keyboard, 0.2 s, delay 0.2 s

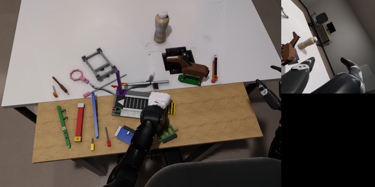R 379 555 340, -59 2 81, 36 -89 28, 51, tips -1 82 174, -2 148 179, -14 100 120, -32 100 119, -50 102 118. L 112 859 358, 31 95 -4, 12 0 99, 51, tips -2 91 167, -6 154 175, 7 102 116, 26 106 115, 44 111 111. Camera 872, 0 90 45, 100 0 0

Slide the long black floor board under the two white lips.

R> x1 L> r2 w1 x48
